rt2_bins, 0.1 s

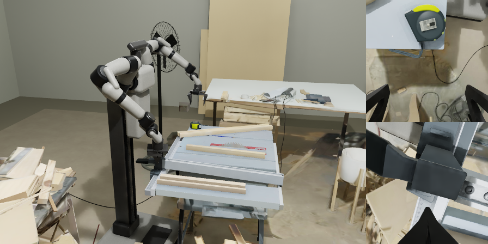R 239 -293 57, -12 12 -99, 92 40 -6, 0. L 208 453 154, 3 -17 -99, -99 -15 0, 89. Camera 886 -1646 819, -33 88 -34, 94 35 0

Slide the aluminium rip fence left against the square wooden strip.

0 128 128 128 128 128 128 254 128 128 128 128 128 128 0
